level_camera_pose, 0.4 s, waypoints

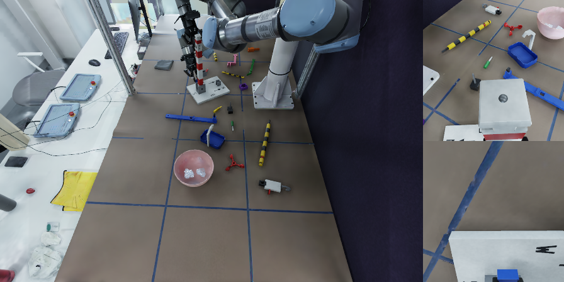R -122 948 1202, 24 87 -44, 88 0 47, 22. L -96 687 1157, 29 79 -55, -89 0 -46, 34. Camera 1016, -1 82 58, 100 2 0
R470737550524587456588500547022 L476672539529579445411500454034

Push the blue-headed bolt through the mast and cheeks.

R470737550524587456588500547000 L476672539529579445411500454035
